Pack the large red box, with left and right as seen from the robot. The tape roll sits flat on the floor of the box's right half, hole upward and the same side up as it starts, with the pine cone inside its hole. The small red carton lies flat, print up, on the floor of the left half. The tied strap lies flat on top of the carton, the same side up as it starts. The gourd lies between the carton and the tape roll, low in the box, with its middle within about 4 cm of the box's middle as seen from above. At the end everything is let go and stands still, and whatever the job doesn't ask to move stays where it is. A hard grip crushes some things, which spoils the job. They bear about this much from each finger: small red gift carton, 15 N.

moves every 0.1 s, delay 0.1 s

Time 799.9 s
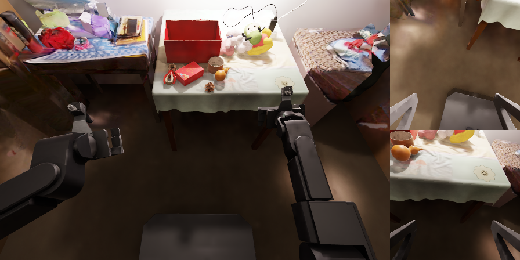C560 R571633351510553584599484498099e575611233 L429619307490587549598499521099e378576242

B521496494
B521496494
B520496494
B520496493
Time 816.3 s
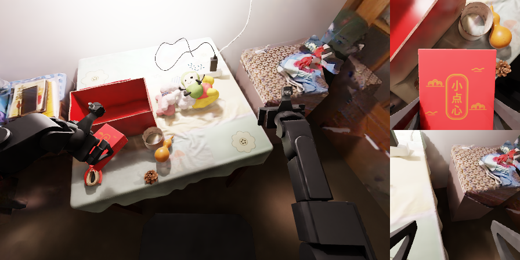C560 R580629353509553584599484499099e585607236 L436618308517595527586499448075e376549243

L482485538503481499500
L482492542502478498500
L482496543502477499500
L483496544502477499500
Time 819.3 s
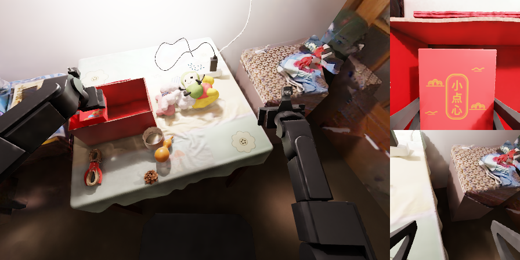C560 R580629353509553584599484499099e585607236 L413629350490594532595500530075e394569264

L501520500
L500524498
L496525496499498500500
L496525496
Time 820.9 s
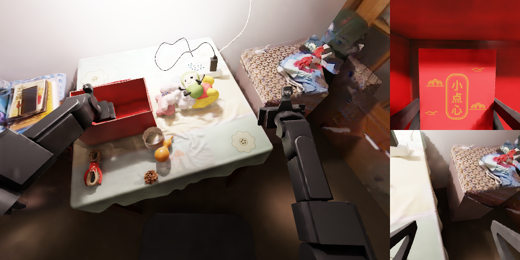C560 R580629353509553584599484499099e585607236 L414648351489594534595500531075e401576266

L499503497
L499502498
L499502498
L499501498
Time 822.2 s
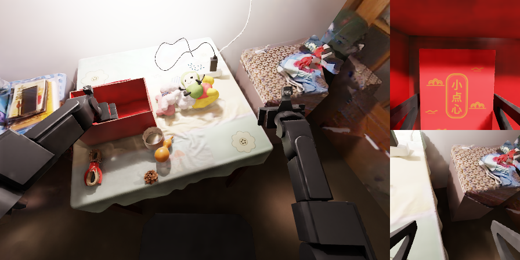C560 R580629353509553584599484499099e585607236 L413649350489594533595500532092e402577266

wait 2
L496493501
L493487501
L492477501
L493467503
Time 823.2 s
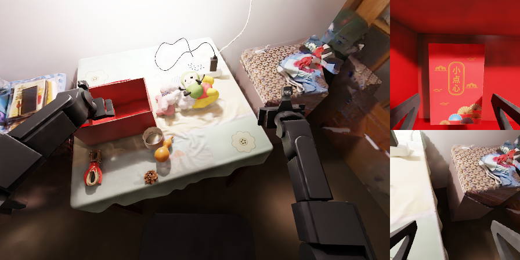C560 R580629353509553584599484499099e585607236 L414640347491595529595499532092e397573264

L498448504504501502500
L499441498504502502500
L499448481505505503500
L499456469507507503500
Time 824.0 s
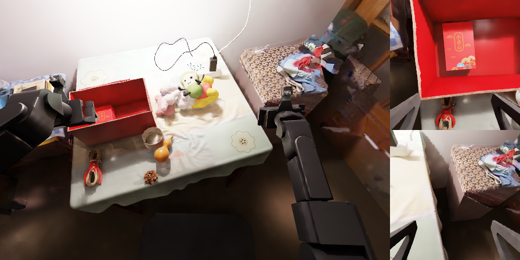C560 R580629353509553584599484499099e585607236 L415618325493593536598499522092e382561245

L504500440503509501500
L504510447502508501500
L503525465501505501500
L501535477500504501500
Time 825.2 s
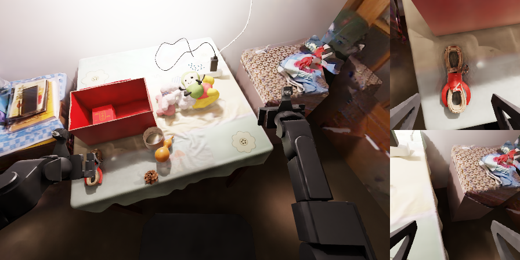C560 R580629353509553584599484499099e585607236 L416636299497591541599499510092e379558225

L500499502
L500499502
L500499502
L499499501
hold
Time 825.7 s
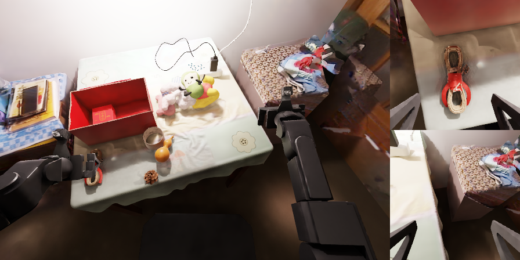C560 R580629353509553584599484499099e585607236 L416637299496591542600500510092e379559225

hold
L500498501
hold
L499503504500498500465
L498508508500497500465
L498517512500496500480
L496520512500496500500
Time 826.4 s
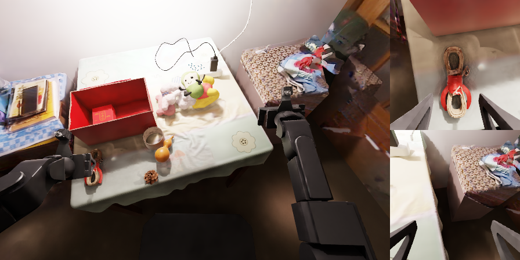C560 R580629353509553584599484499099e585607236 L416638300496591541599500511059e380561225

L497518508
L496515504
L497512503
L498511503
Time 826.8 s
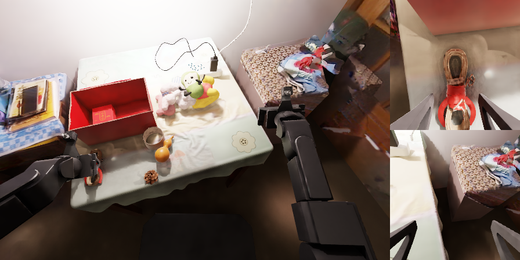C560 R580629353509553584599484499099e585607236 L416646302495591541599499514058e383566227

L499508503
L498506503
L499505503
L500505503
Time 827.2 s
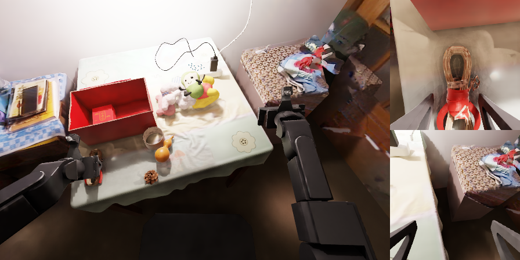C560 R580629353509553584599484499099e585607236 L415650302494591541599500515058e385569227

L500505503
L499504503
L499501503
L500498504
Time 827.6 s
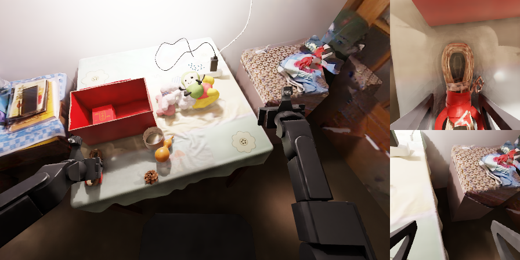C560 R580629353509553584599484499099e585607236 L415654302494591540599500515058e386570227

L500497504
L500497503
L500497503
L500497503
L500497503
L500498502
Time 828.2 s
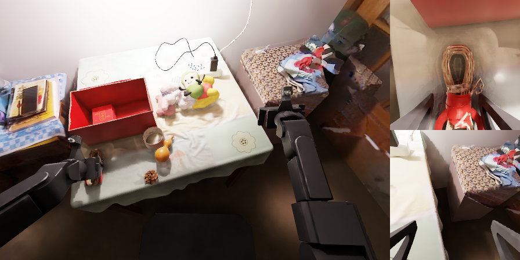C560 R580629353509553584599484499099e585607236 L415653303494591541599500515058e386570227

hold
hold
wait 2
L500499500500500500460
L500499500500500500460
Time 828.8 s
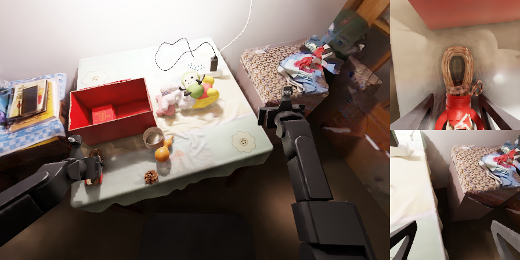C560 R580629353509553584599484499099e585607236 L415653303494591541599500515050e386570228

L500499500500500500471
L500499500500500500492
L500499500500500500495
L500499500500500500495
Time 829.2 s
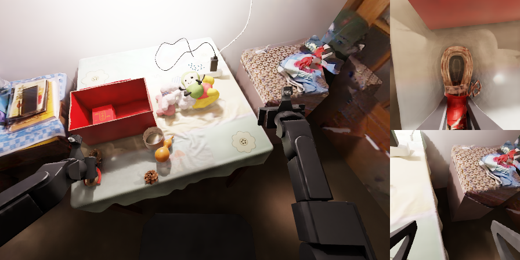C560 R580629353509553584599484499099e585607236 L415653303494591541599500515020e386570228

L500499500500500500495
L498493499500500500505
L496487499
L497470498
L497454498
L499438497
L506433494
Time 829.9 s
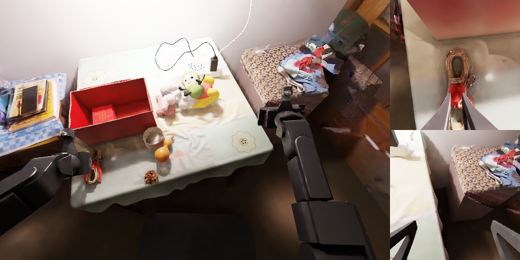C560 R580629353509553584599484499099e585607236 L415642303493591541599500516014e382564227

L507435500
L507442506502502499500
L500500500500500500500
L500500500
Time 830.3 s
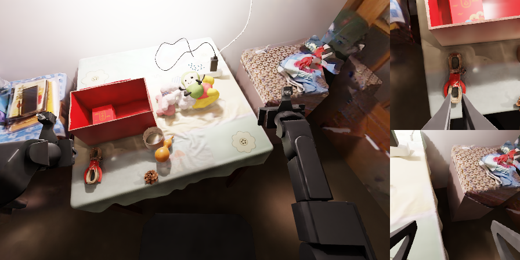C560 R580629353509553584599484499099e585607236 L416622304494591542599500515014e377554227

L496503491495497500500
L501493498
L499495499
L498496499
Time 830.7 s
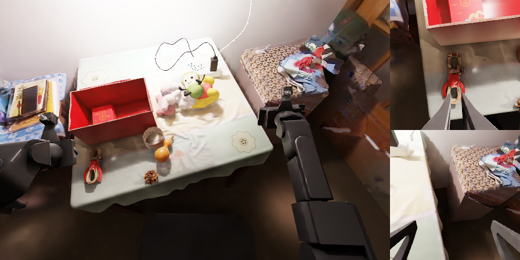C560 R580629353509553584599484499099e585607236 L416624303494592539599499517014e377555228

L498496499
L498501498500501501540
L498507497501501501540
L497518495501501501530
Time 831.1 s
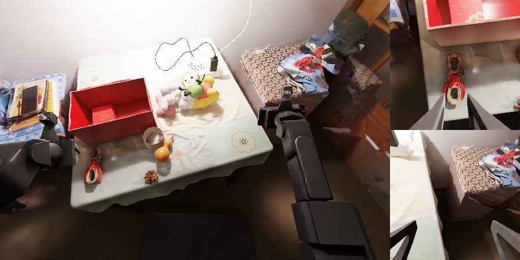C560 R580629353509553584599484499099e585607236 L416623303494591541599499516038e377555227

L496529490499501500511
L495532488498501500500
L499530488
L499521490
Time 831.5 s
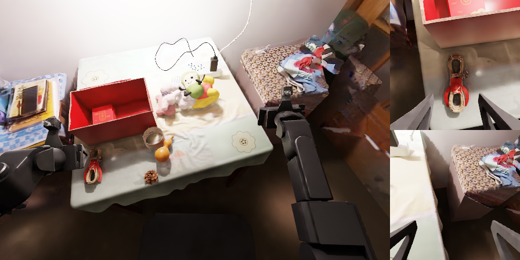C560 R580629353509553584599484499099e585607236 L415629303495590544599500513057e378556226

L500515491
L501510493
L501508493
L502507494
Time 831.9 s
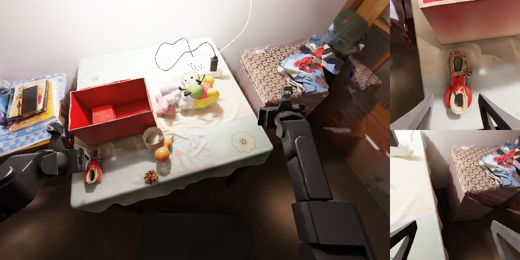C560 R580629353509553584599484499099e585607236 L414633302494590543599500514058e379558225

L502506494
L502506494
L502506494
L501505495
L500502498
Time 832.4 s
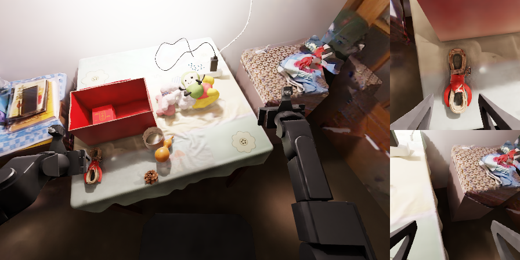C560 R580629353509553584599484499099e585607236 L414634301495590542599500514058e379558225

hold
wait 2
L500505503
L501510507
L501519511
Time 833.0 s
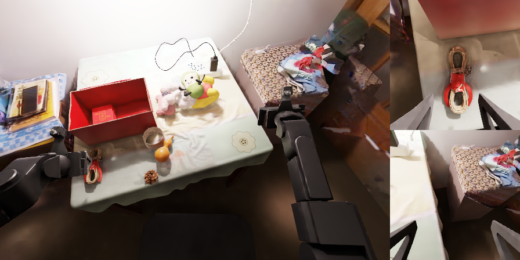C560 R580629353509553584599484499099e585607236 L414636300495591542599500513058e379559225

L500519515
L497516512
L496514508
L497511507
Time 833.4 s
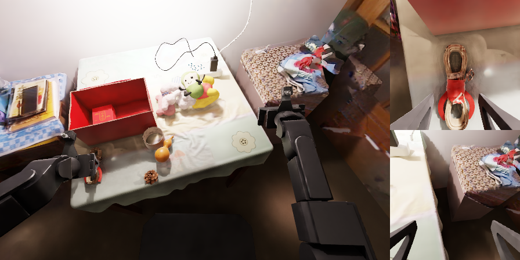C560 R580629353509553584599484499099e585607236 L416645302495591540599499513058e383565226

L498509506
L499506506
L498503507
L499502508
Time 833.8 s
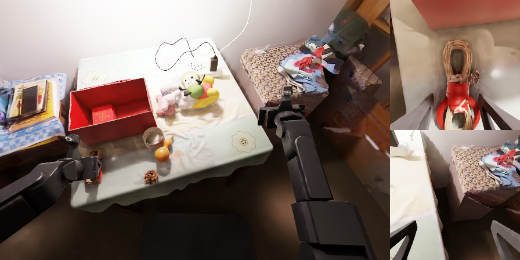C560 R580629353509553584599484499099e585607236 L415651302495591540599500514058e384568227

L499503507
L500503507
L499502507
L499499508
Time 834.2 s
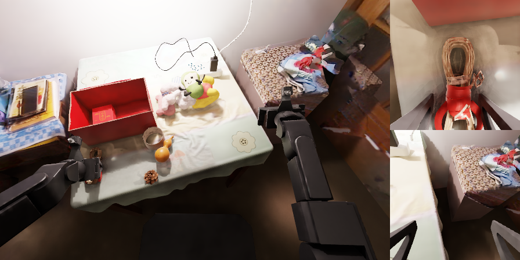C560 R580629353509553584599484499099e585607236 L415654302495591540599500514058e385570227

L499496508
L500494508
L500494507
L500494507
L500494507
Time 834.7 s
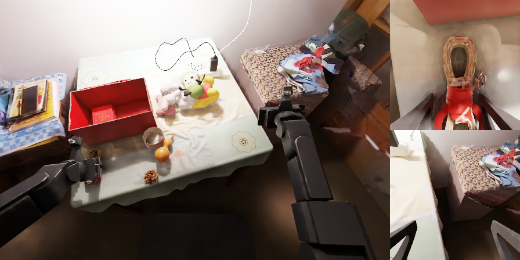C560 R580629353509553584599484499099e585607236 L415654302494591540599500514058e386570227

L500495506
L500496504
L500498502
L500498501
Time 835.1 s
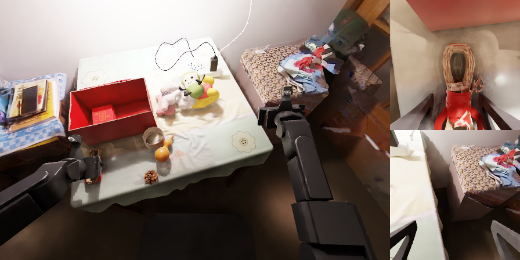C560 R580629353509553584599484499099e585607236 L415654304494591541599500514058e386570228

hold
hold
L499499500501500500460
L499499500501500500460
L500500499500500500469
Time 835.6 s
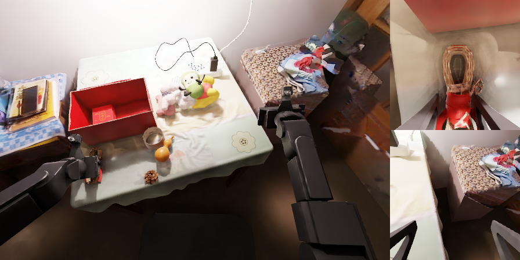C560 R580629353509553584599484499099e585607236 L415653304494591542599500514033e386570228

L500500498499500500489
L500499499500500500493
L500499500500500500493
L499500499500500500493
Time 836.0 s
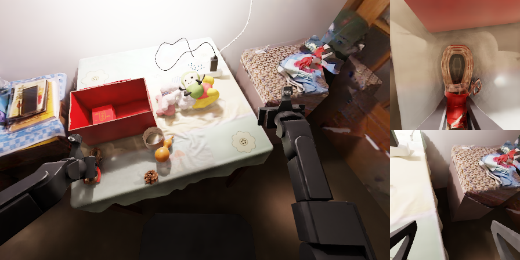C560 R580629353509553584599484499099e585607236 L415653304494591542599500514020e386570228

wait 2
L499493499
L496487499
L498470499
L496457497
L501441498
L507432498
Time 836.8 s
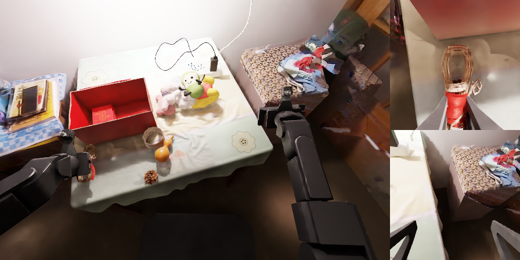C560 R580629353509553584599484499099e585607236 L414645304494591541599500514020e383566227

L508434503
L507441508502501499490
L504461524501498499490
L502471543503498500490
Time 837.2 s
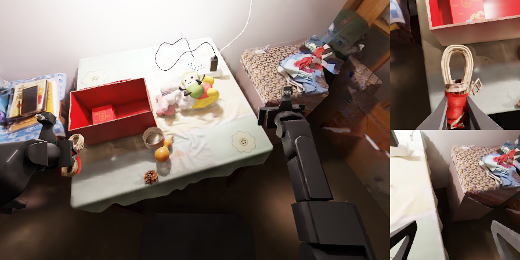C560 R580629353509553584599484499099e585607236 L415621304494592539599500515020e377554229

L497484560503495501490
L497500562501493499490
L496503566501492499490
L492503562500492501490
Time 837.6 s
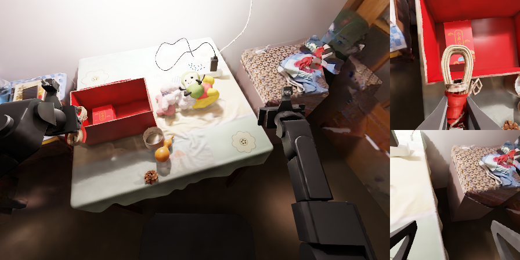C560 R580629353509553584599484499099e585607236 L416615323492591542598499520020e380559241

L493502554500493501490
L495503543499494500490
L496502528499496500490
L496501519500497500490
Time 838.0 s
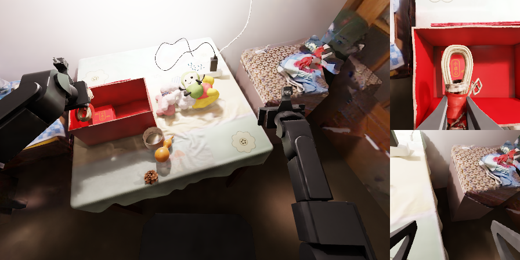C560 R580629353509553584599484499099e585607236 L414615345489591541596499528020e388565257

L497500510
L499500507
L501499505
L501499504
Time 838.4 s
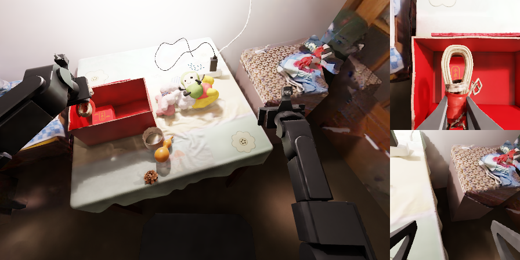C560 R580629353509553584599484499099e585607236 L413616349488591540595499530020e390565261

L502499503
L501498502
L501498502
L501498503
L501498502
hold
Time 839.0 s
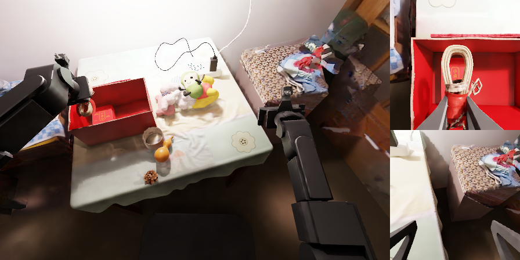C560 R580629353509553584599484499099e585607236 L413615349488591540595499530020e390565261

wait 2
L500506501
L500512501
L500526499
L499537498
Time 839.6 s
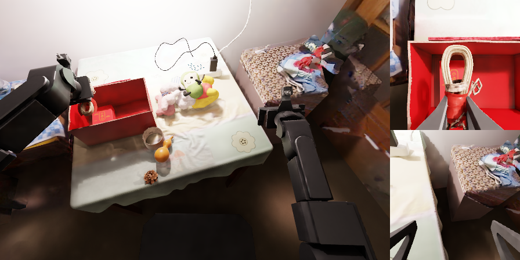C560 R580629353509553584599484499099e585607236 L413617351488590543595499530020e391566262

L499531494497498499490
L498531492496498499490
L497528496
L498532493497498499490
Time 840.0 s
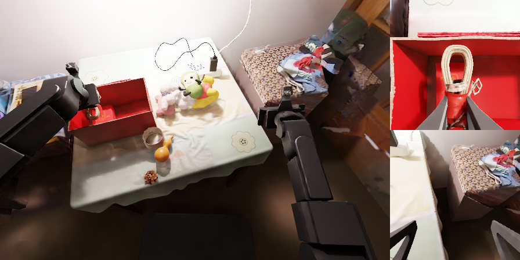C560 R580629353509553584599484499099e585607236 L413626353487589543596500530020e394570262

L500525491497498499490
L500519493
L500517494
L500519493
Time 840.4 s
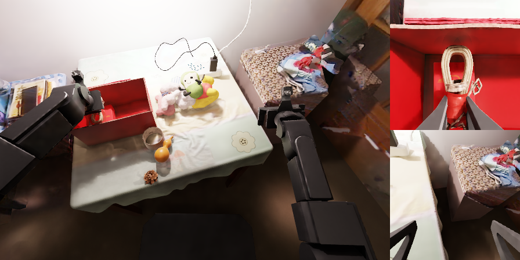C560 R580629353509553584599484499099e585607236 L413633353486589543595500530020e396573262

L500518492497500498490
L500515493
L499514493
L501514493
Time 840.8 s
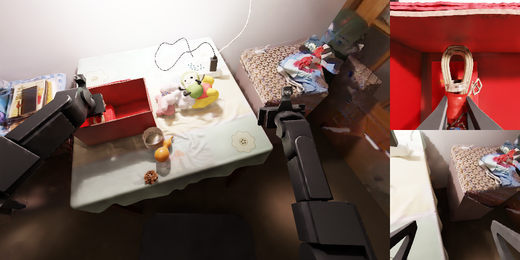C560 R580629353509553584599484499099e585607236 L413637353487590542595500530020e398574263

L502515492
L501512492
L500509492
L501507494
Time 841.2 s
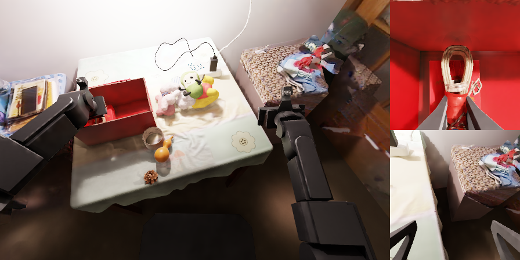C560 R580629353509553584599484499099e585607236 L413640352487590542595500530020e399575263

L501506494
L501506494
L501505494
L500504495
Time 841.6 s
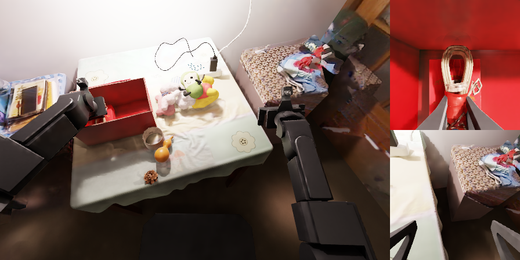C560 R580629353509553584599484499099e585607236 L413641352487590542595500530020e399575263

L500502497
hold
hold
hold
L500500499500499500531
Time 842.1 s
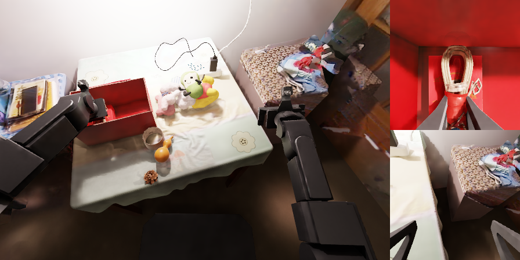C560 R580629353509553584599484499099e585607236 L413642351487590541595500530020e399576262

L500499500500500500531
L501499500500500500522
hold
hold
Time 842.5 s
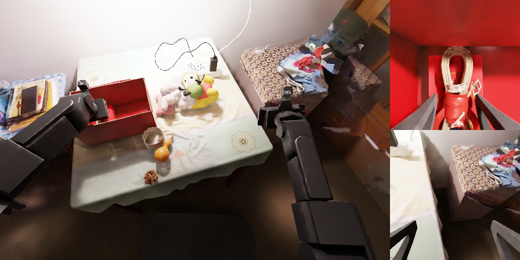C560 R580629353509553584599484499099e585607236 L413642351487590541595500530049e399576262

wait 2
L499492500
L497485500
L499466499
L502451499501502501500
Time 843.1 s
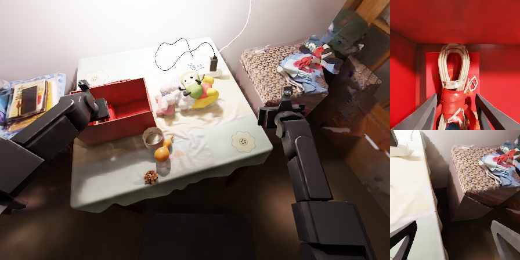C560 R580629353509553584599484499099e585607236 L414642350488591539595499531049e399576262

L513439493503507502500
L527438487502510502500
L549449479502515500500
L557463475502516500500
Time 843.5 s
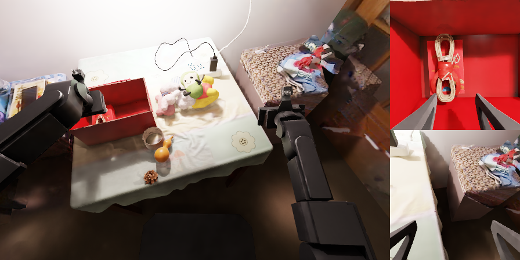C560 R580629353509553584599484499099e585607236 L420626344491593535596499527049e393570260

L560478468500517500500
L559487466499517499500
L560493464499516499500
L561497462498516499500
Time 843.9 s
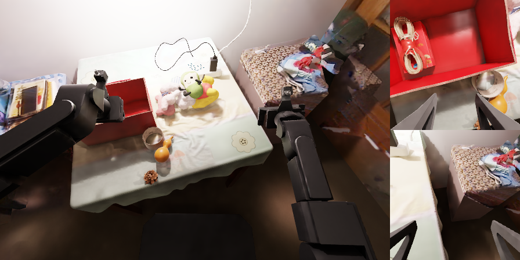C560 R580629353509553584599484499099e585607236 L444616330499594535600499505049e394570261

L566508460495517498500e517507520
L562514463495516499500e521507524
L546522475494513501500
L536528485494509501500
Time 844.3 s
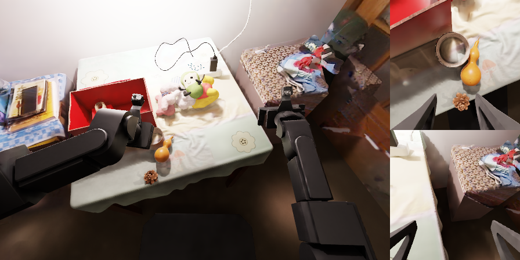C560 R580629353509553584599484499099e585607236 L468623313507597525599497484049e400574267

L515533493494504504500
L503533499495502505500e511502510
L496522501497500504500e504496509
L495512502498500503500
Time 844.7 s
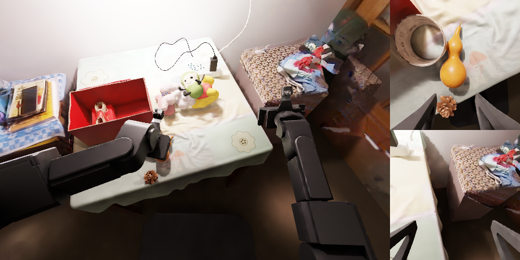C560 R580629353509553584599484499099e585607236 L476635309506598517597498478049e407579270

L498499509
L498497508
L499495508
L499495507
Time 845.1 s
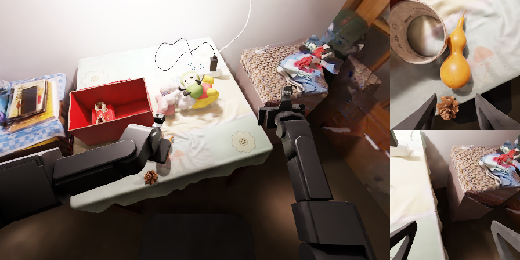C560 R580629353509553584599484499099e585607236 L475638308504599515597499478049e408579271

L499495507
L499495507
L499496506
L499498503
L500498501
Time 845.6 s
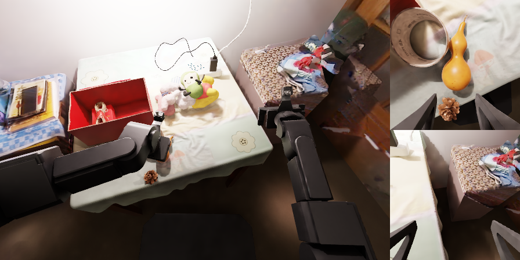C560 R580629353509553584599484499099e585607236 L475637310504599516598499478049e408578271

L500498501
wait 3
L501504503500501500524
L503509506500503500524
L502516507500502501514
